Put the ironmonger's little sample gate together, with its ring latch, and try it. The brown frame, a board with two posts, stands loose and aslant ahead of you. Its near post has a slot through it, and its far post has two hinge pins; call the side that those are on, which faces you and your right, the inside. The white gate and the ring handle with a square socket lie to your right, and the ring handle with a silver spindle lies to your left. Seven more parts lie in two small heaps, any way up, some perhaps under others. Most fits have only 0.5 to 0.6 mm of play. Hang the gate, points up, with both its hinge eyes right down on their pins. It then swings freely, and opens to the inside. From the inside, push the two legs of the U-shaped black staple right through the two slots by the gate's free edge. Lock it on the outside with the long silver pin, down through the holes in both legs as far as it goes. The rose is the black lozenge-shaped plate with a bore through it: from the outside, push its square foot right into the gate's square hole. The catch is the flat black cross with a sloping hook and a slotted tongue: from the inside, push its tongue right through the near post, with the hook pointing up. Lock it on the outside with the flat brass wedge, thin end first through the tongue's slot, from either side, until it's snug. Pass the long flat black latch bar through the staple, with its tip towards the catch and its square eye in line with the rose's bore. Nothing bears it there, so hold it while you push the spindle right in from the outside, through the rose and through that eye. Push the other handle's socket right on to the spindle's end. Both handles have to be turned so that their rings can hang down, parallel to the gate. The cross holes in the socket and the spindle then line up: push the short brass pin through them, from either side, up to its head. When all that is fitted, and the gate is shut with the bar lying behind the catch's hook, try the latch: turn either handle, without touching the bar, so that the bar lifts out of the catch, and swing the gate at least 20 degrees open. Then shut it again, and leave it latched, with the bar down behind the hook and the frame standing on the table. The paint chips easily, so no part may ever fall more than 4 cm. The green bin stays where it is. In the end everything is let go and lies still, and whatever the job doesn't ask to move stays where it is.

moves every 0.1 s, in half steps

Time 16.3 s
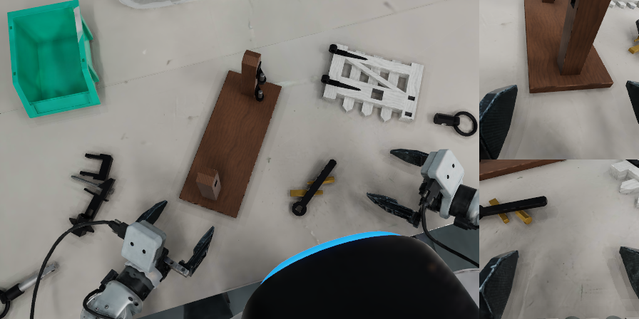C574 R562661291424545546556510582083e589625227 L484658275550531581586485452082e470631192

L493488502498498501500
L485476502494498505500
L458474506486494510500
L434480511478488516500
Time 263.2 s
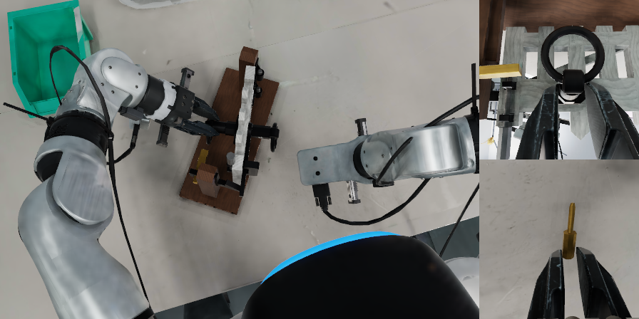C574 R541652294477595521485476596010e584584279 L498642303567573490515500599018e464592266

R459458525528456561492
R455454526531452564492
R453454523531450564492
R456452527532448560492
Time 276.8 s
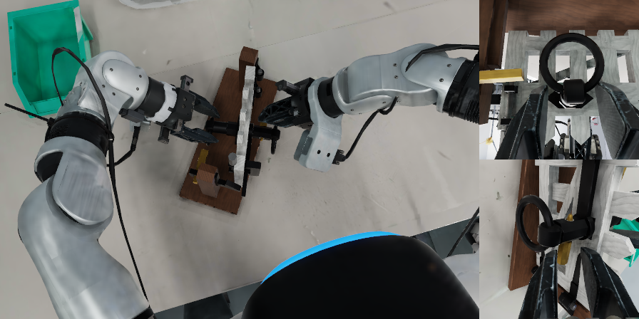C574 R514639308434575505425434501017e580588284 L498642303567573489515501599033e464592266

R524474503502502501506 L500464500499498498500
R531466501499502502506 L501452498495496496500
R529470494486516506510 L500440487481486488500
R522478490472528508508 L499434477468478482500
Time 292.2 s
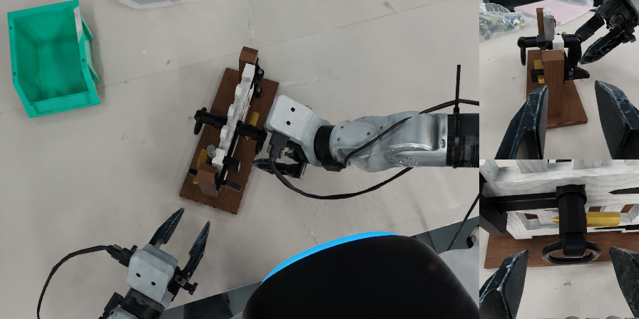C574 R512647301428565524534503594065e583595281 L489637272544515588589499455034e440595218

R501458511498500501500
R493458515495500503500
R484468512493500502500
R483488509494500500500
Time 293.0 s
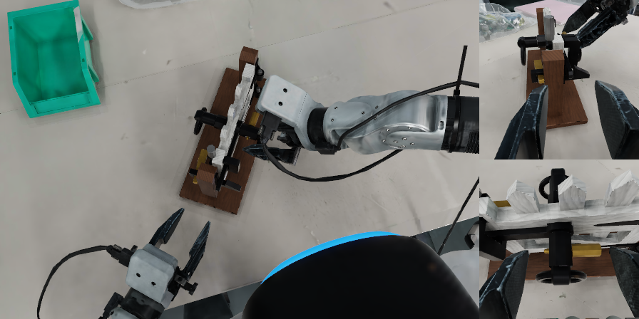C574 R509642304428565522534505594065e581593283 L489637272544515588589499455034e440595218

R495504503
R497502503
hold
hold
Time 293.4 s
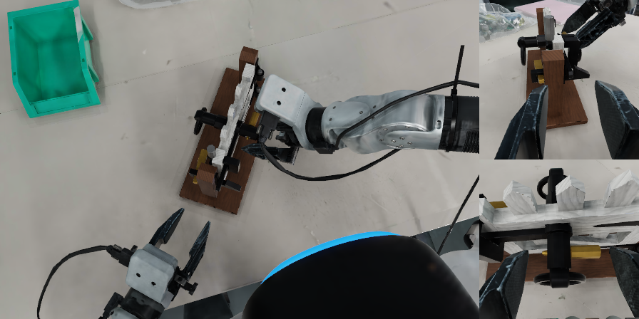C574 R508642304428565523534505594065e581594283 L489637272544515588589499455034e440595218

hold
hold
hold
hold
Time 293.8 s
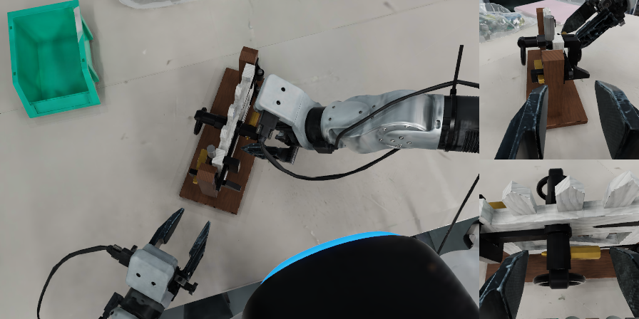C574 R508643304428565523534505594065e581594284 L489637272544515588589499455034e440595218

R497498495
R495498488502498501500
R494498486
R496498486
R497498491
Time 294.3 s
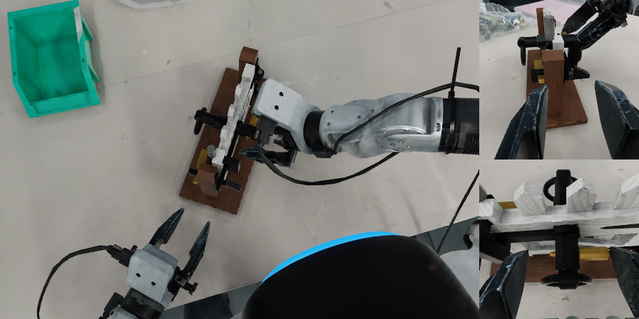C574 R508642303428565522533504594065e581594284 L489637272544515588589499455034e440595218

R497500491
R497500495
R497500495
R499500496
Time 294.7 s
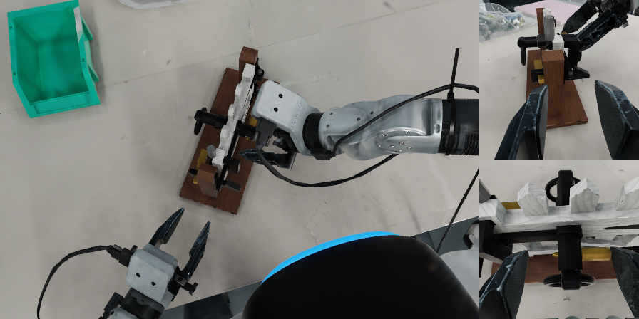C574 R507642302428565523533504594065e581593283 L489637272544515588589499455034e440595218

R499500496
R500500500
R502500507
R517486505
R530470503
R545450497
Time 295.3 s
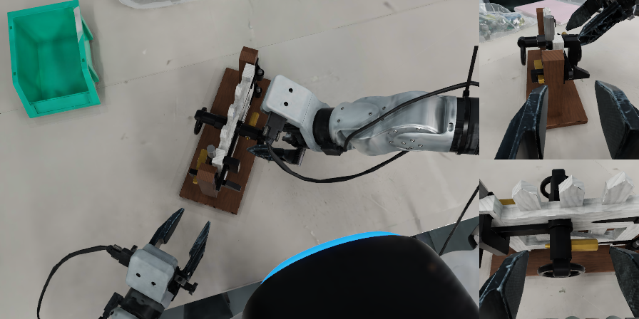C574 R511639303428565523534504594065e584591281 L489637272544515588589499455034e440595218

R551440490
R547444489
R539452489
R528466492
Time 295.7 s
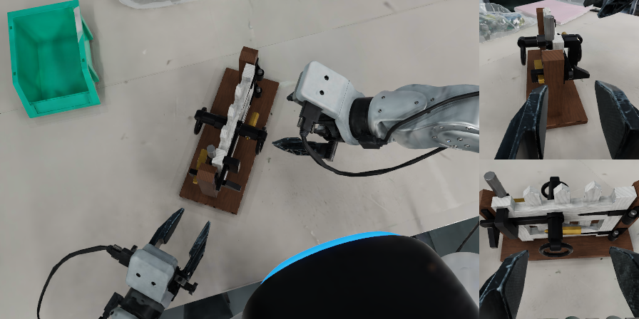C574 R519629302427565523534504594065e590584273 L489637272544515588589499455034e440595218

R525474495
R513486498
R506492500
hold
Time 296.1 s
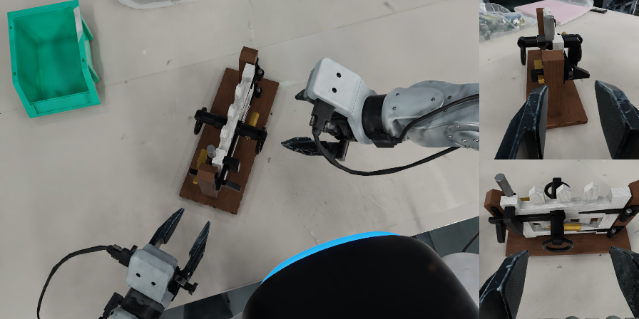C574 R521627301427565522532505594065e591582271 L489637272544515588589499455034e440595218

hold
R503500503
R503500503
R503500503
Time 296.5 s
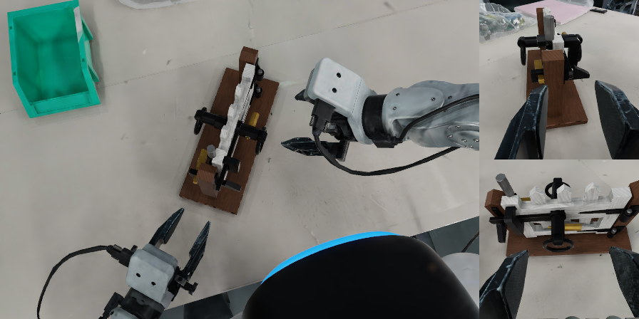C574 R521627301427565522532505594065e591582271 L489637272544515588589499455034e440595218

R503500503
hold
hold
hold
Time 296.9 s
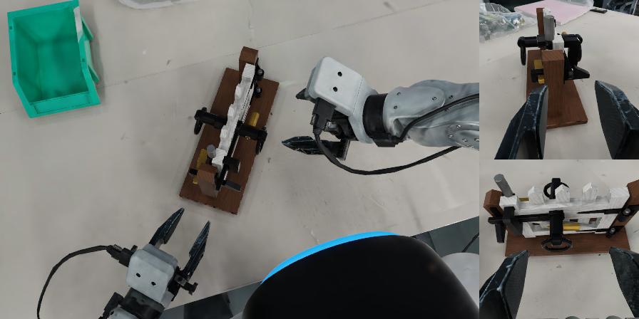C574 R522627301427565522533505594065e591582271 L489637272544515588589499455034e440595218

hold
hold
hold
hold
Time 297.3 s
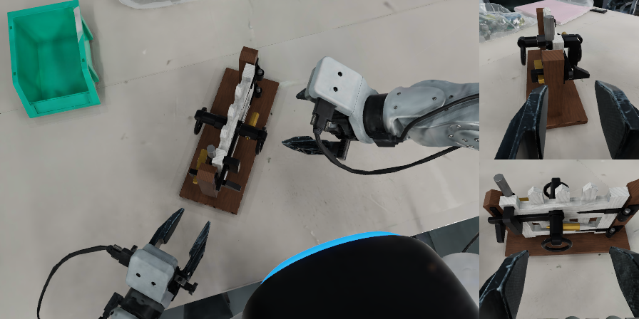C574 R522627301427565522533505594065e591582271 L489637272544515588589499455034e440595218

done
